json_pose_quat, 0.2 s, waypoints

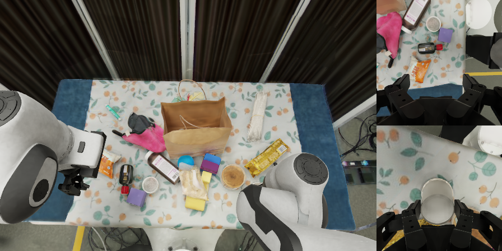R 333 -262 90, -1 0 -100, -32 95 1, 54. L 329 246 301, -2 1 -100, -100 2 2, 85. Camera 217 -27 898, 38 4 -92, 7 -100 -2
{"right": {"position": [0.333, -0.262, 0.090], "rotation": [0.005, 0.163, -0.987, -0.003], "gripper": 0.054}, "left": {"position": [0.329, 0.246, 0.301], "rotation": [0.003, 0.701, -0.713, -0.013], "gripper": 0.085}}

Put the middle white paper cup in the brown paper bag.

{"right": {"position": [0.334, -0.262, 0.086], "rotation": [0.004, 0.163, -0.987, -0.003]}}
